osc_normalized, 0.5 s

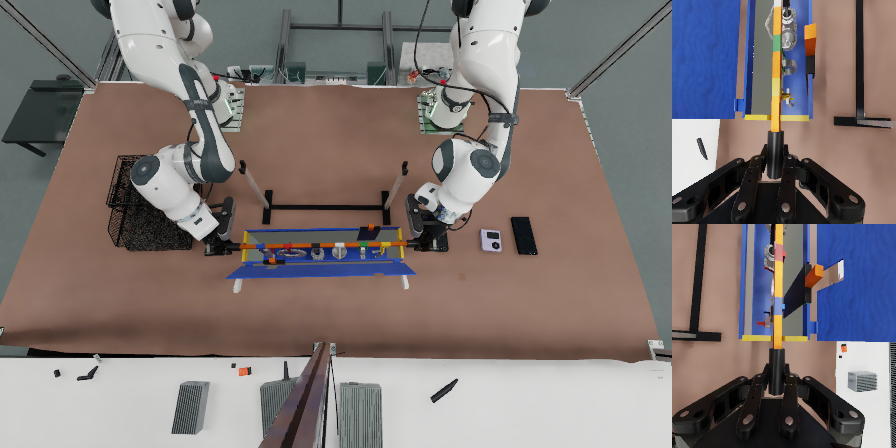R 678 -309 217, 25 18 -95, 96 3 26, 27. L 658 288 215, 27 -16 -95, -96 -3 -27, 27. Camera 868 27 1050, -31 0 -95, -1 100 0

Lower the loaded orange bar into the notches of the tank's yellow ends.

[0.001, 0.001, -0.001, 0.000, 0.000, 0.000, 0.88, -0.003, -0.002, 0.002, 0.000, 0.000, 0.000, 0.88]
